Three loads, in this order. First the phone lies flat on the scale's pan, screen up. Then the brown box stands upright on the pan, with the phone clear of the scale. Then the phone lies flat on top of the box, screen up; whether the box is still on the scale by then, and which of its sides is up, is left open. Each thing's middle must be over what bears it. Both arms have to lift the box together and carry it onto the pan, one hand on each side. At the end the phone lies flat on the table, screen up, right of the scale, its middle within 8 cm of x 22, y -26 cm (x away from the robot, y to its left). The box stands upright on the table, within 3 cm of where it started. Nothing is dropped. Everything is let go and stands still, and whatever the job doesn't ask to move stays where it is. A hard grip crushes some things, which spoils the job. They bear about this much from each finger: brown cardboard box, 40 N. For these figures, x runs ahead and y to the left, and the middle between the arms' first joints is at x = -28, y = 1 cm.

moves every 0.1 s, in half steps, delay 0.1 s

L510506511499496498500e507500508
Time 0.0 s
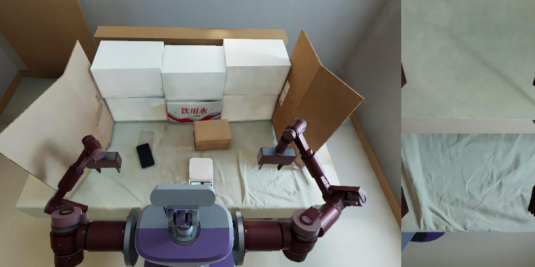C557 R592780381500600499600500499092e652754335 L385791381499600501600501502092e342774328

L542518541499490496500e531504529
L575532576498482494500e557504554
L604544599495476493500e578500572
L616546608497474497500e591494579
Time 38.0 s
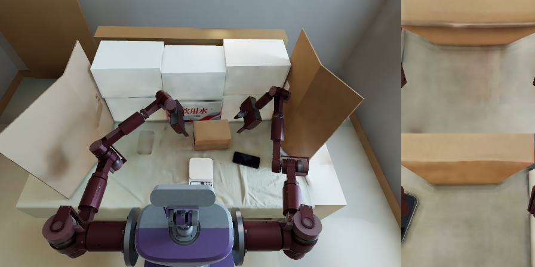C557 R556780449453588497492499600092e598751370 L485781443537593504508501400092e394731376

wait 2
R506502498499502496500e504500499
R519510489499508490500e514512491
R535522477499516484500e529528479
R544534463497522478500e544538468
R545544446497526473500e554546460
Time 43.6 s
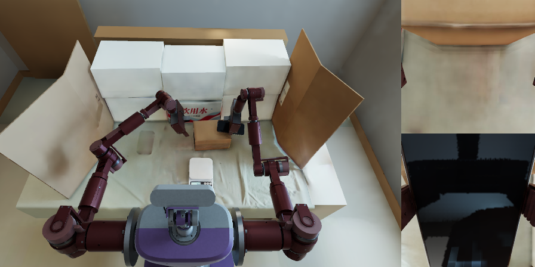C557 R545779444494599508510492599078e574755368 L485781443537593504508501400092e394731376

R422518495491476493490e409472494
R432516488491478493490e427476491
R449512486492482494490e446482491
R470508492497490497490e468488494
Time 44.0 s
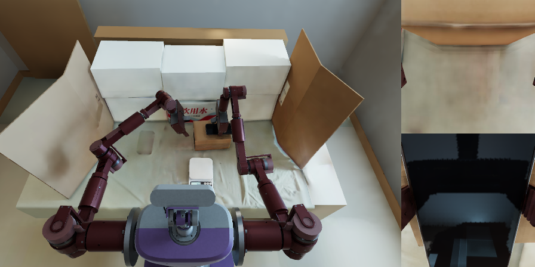C557 R529782443499600501492499600078e557750367 L485781443537593504508501400092e394731376

R488504496e489498498
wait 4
R500506500
R500514500
R500516500
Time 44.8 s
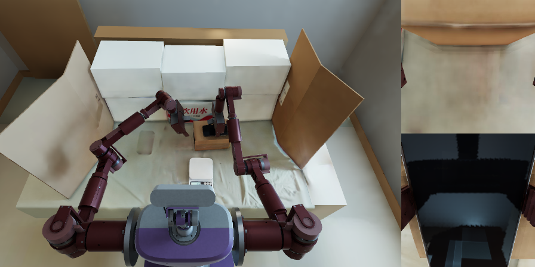C557 R527784442499600500489500599078e553749366 L485781443537593504508501400092e394731376

R500510500
R500506500
R500508500
R500506500498500501515
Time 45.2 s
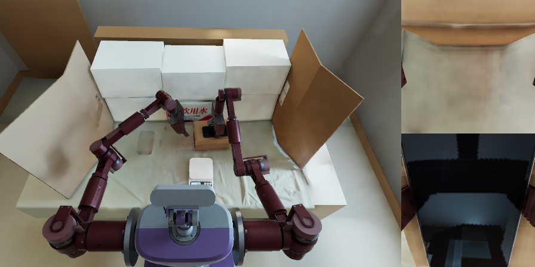C557 R526786442499600500489500599078e553750366 L485781443537593504508501400092e394731376

R500500500498500501515
R500498500500500500505
hold
hold
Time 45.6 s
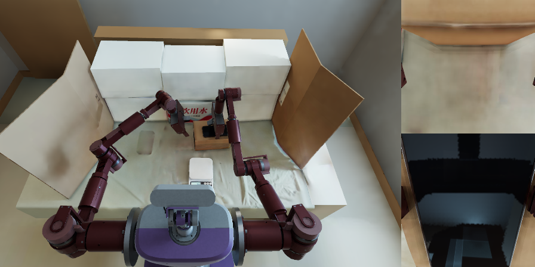C557 R526786442499600500489500599092e553750366 L485781443537593504508501400092e394731376

hold
R500478500
R500456500
R501470502
R501494502
hold
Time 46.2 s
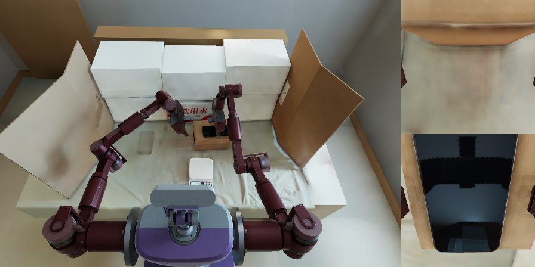C557 R527780443499600501489499599092e553747367 L485781443537593504508501400092e394731376

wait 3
R499510498
R501518497
R502520499
R502518499
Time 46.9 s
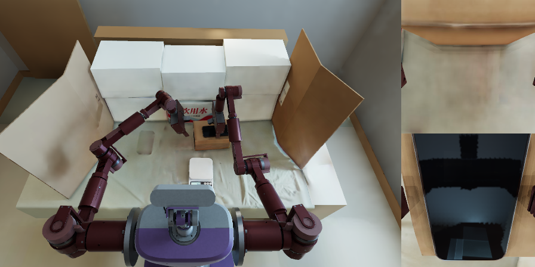C557 R526783442499600500489500599092e553748367 L485781443537593504508501400092e394731376

R502516499
R500510500
R500506500
R500508500
